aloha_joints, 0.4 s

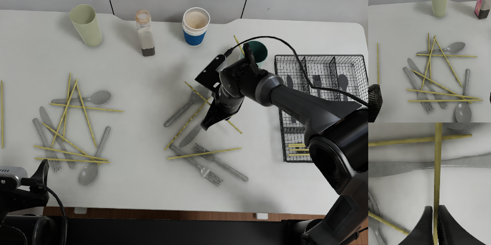R joints 33 110 -66 -2 48 -14, 299 -110 73, 3 3 -100, 73 -69 0, 4. L joints -1 1 -26 0 62 -1, 114 298 266, 83 0 -56, -2 -100 -4, 100. Camera -1 -1 845, 33 -1 -94, 1 -100 2
[-0.023, 0.023, -0.460, 0.007, 1.088, -0.013, 1.00, 0.568, 1.927, -1.158, -0.031, 0.837, -0.250, 0.04]

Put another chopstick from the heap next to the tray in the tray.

[-0.023, 0.023, -0.460, 0.007, 1.088, -0.013, 1.00, 0.437, 1.836, -1.031, -0.004, 0.826, -0.505, 0.00]
